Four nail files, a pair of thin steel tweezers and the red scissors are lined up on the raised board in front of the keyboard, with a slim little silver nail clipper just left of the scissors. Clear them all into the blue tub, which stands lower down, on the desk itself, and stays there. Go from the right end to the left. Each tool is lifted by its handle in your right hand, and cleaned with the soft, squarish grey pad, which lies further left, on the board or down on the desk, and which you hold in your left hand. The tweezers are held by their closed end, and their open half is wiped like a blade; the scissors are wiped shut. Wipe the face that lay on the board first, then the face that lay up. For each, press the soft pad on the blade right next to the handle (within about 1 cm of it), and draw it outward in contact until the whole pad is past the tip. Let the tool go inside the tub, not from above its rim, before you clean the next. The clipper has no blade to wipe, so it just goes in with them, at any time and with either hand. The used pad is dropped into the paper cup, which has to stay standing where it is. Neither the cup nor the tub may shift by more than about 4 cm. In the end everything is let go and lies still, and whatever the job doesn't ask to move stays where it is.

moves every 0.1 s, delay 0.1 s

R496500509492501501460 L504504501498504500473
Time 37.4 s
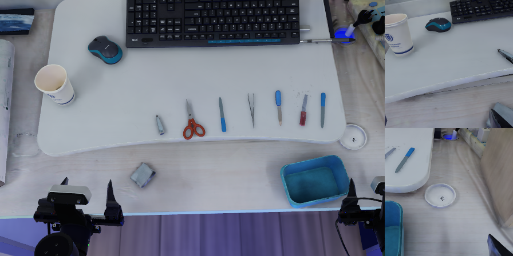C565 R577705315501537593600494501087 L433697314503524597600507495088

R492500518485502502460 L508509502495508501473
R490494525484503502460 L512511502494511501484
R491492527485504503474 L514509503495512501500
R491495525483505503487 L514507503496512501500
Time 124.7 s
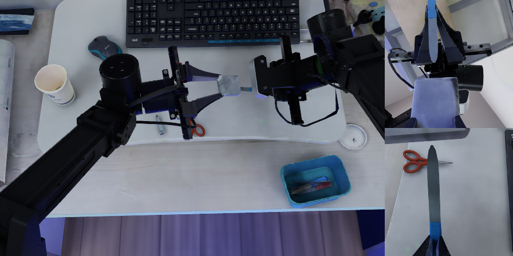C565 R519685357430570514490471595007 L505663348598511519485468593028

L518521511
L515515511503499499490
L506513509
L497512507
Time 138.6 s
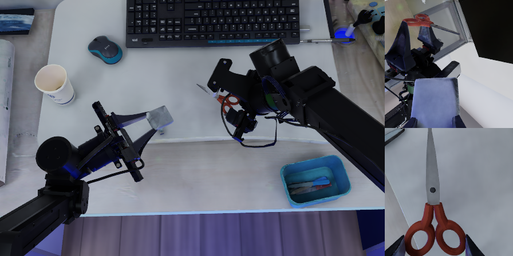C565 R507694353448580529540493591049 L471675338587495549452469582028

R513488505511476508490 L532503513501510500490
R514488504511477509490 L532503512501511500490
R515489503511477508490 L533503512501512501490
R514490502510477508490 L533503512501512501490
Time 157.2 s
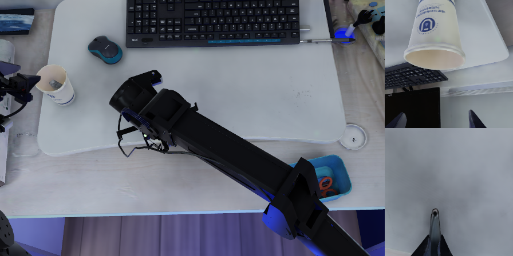C565 R467707350487589544595499531009 L401676366537569562413503549054

R507485496 L499494490
R507487496 L499493492
R508489495 L498493492
R507487496 L498493491
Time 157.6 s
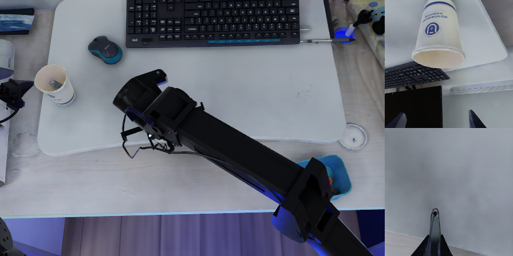C565 R470702348488589543595498531009 L399674362537569562413503549054

R505487498 L499493492
R504490498 L500494494
R505491498 L500494494
R505491497 L499495494
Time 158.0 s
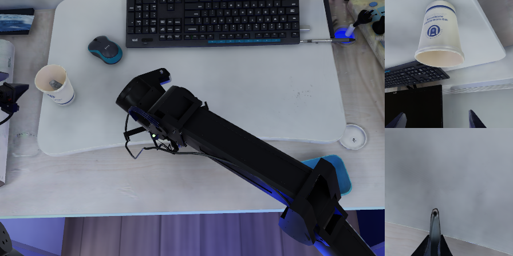C565 R472700347488589543595498531009 L398673360537569562413503550054

R504489498 L500494493
R502492499 L501495496
R501495500 L502495498
R500496500 L502497499
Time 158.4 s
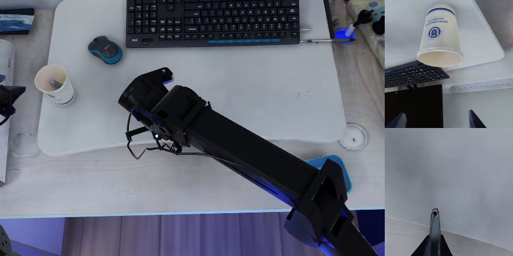C565 R474698346487589543595498531009 L397672358537569562413503550054

R500496501 L502497499
R500496500 L502497499
R500496500 L502497499
R500496501 L502497499
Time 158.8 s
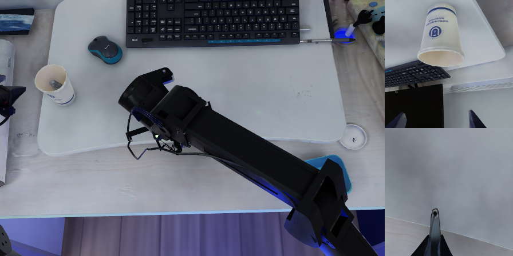C565 R474697346487589543595498531009 L397672358538569562413503550054

R500498501 L501498499
hold
hold
hold
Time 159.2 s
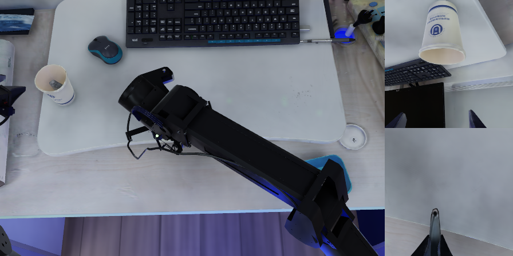C565 R474697346487589544595498531009 L397671358539568562414503551054

R513500495499494499491
R526501491498488498491
R532499489498484498491
R532499491499484498491
R532502489498483497491
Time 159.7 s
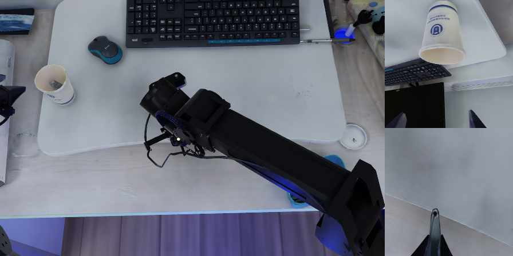C565 R484696342484591539590497544009 L397671358539568562414503551054

R531503489498483497491
R530503487498482497491
R531503488498482497491
R532503488497482497491
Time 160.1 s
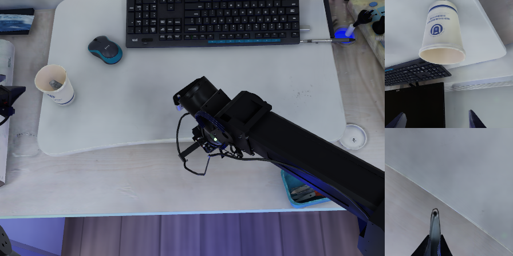C565 R497696338480592534579495561009 L397671358539568562414503551054

R532504487497482497491
R532504486497482496491
R532504486497482496491
R533505485496481496491
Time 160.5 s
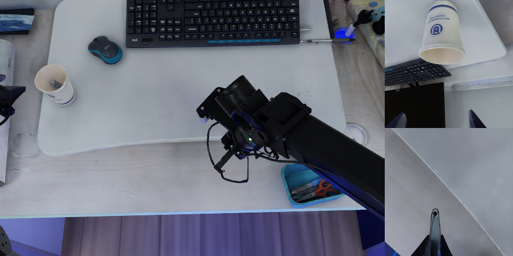C565 R510696334478594527565493576009 L397671358539568562414503551054

R533505484495481496491
R533505483495481497491
R534505483496482497491
R533505483496482497491
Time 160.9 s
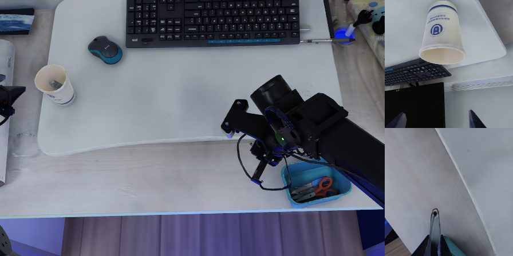C565 R523697329477595519547493588009 L397671358539568562414503551054

R532505483495481496491
R533505482495481496491
R534505482495481497491
R533508482495481497491
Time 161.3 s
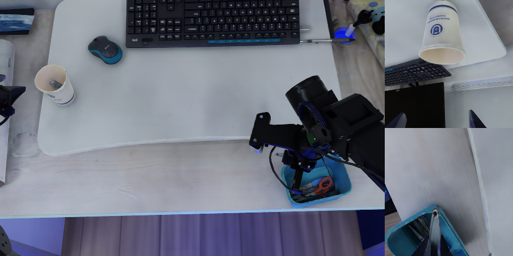C565 R536697324478597512527494596009 L397671358539568562414503551054

R531511482494481497491
R526519483494481497491
R522526485494482498491
R513531490495484499491
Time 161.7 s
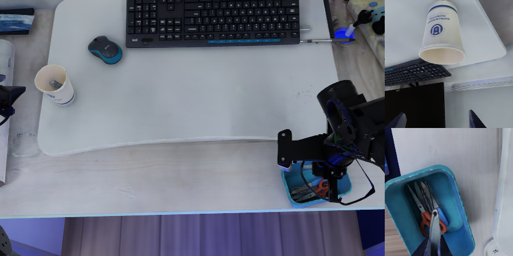C565 R548701319482598504506497600009 L397671358539568562414503551054

R505530495497488499491
R500526496497491500491
R500521497497495500491
R500519497497498500491
